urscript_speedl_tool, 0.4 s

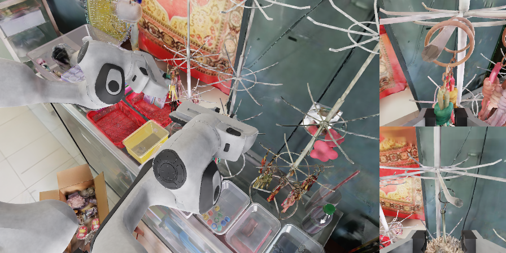R 92 504 441, 45 39 80, 87 0 -49, 34. L -79 583 676, 75 59 31, 38 1 -93, 17. Camera 888, 0 78 62, 100 0 0

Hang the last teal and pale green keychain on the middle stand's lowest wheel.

speedl(in_tool([-0.032, 0.023, -0.092, 0.01, -0.03, 0.00]), a=5) # right
rq_move(145) # right
speedl(in_tool([-0.008, -0.013, -0.039, 0.00, 0.00, 0.00]), a=5) # left
rq_move(212) # left
